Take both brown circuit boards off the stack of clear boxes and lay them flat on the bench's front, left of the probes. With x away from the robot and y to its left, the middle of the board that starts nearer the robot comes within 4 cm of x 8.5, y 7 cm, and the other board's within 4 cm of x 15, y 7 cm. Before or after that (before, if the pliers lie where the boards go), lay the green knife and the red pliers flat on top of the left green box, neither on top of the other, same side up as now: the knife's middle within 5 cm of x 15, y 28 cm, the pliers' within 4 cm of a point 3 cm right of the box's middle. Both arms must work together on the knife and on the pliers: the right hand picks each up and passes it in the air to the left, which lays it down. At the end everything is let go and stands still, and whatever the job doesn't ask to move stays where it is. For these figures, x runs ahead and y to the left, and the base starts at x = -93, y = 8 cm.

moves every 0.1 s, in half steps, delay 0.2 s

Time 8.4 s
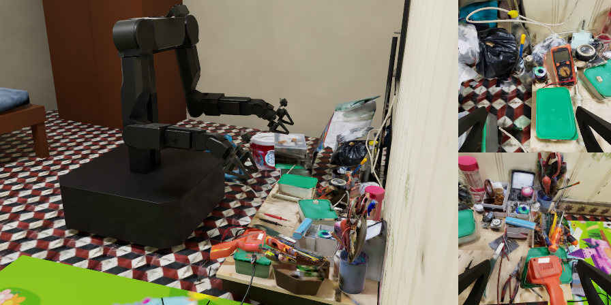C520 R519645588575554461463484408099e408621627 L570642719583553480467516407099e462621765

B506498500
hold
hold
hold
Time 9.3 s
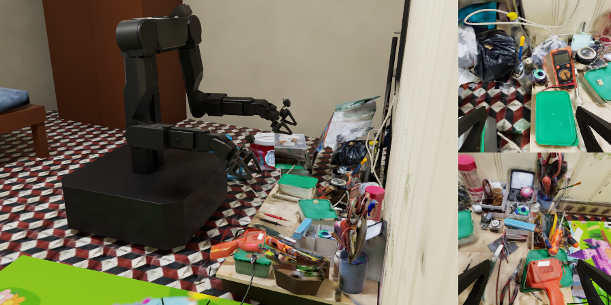C520 R521648587572558461463484409099e413621626 L573642717583553480467516407099e465621764

R541564540517500523491
R530558533514500520495
R529558532512502521494
R530566533514502525494
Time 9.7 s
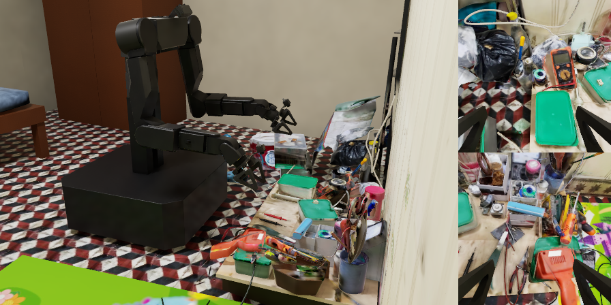C520 R527657590562570466463488408090e421621626 L573642717583553480467516407099e465621764

R533556537514500520500
R533556535514500520495
R530564533516502524495
R527558532515500522500
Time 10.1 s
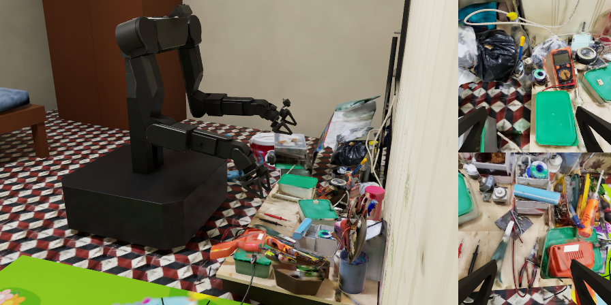C520 R531668594551581471463490408084e432619627 L573642717583553480467516407099e465621764

R530558538515500522494
R525566538514502527494
R523560538515500522500
R525560542515500522494
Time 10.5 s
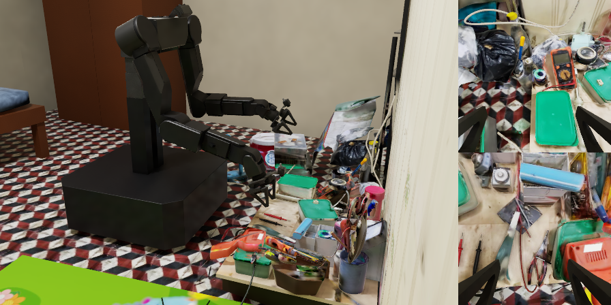C520 R536679598537590478462493408076e445614626 L573642717583553480467516407099e465621764

R519570540517502528494
R505552545517500528500
R517532528508500510500e635376466 L508496499497500493500
R487538522508500514500e595414474 L501516504
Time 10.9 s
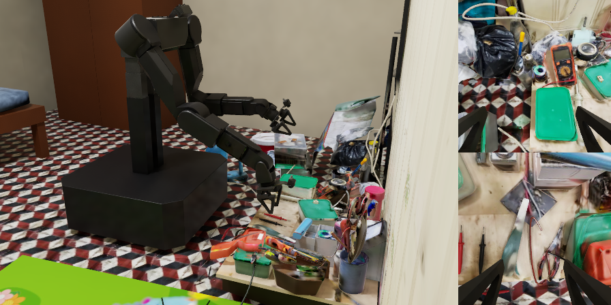C520 R542687603524596485462495407068e463603623 L573642717582554481467516407099e465621764

R473544519505500513500e539478491 L503510503
R479526534510500522495 L503506501
R494524530509500512495 L504500500
R516516520503498501500 L504498500
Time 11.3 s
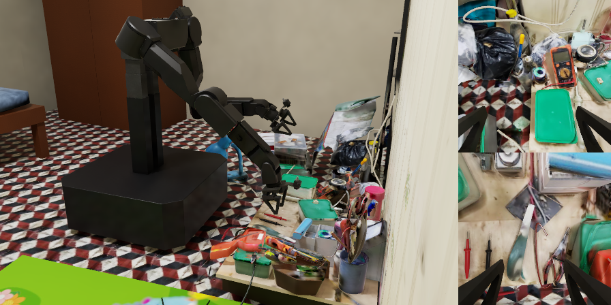C520 R543688604518598489461496408067e477590618 L573643717582554481467516407099e465623764

R515516511e483552513 L505498502
R514518509e482554513 L505498502
R520520512501500491500 L505500502
R507526512 L505498502
